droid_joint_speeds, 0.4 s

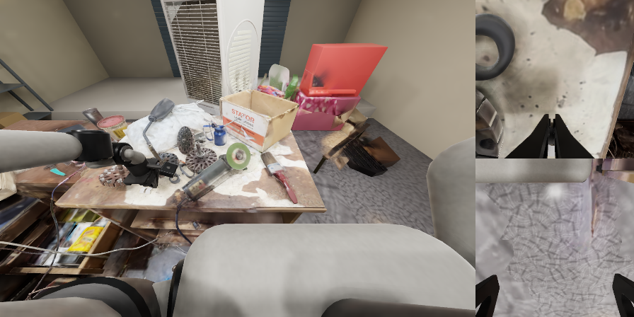R joints -34 73 -108 -115 -4 37 -3, 121 -261 -209, -1 0 -100, 100 0 -1, 89. L joints -94 82 -109 -105 7 10 -55, 336 367 37, -1 0 -100, -100 1 1, 5. Torso joints 552. Base. Camera 64 59 459, 70 0 -72, 0 -100 0

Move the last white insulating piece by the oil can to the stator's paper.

[0.00, 0.00, 0.00, 0.00, 0.00, 0.00, 0.00, 0.01, 0.06, 0.00, -0.01, 0.05, -0.02, -0.04, 0.07, 0.99, 0.000, 0.000, 0.000, 0.000]
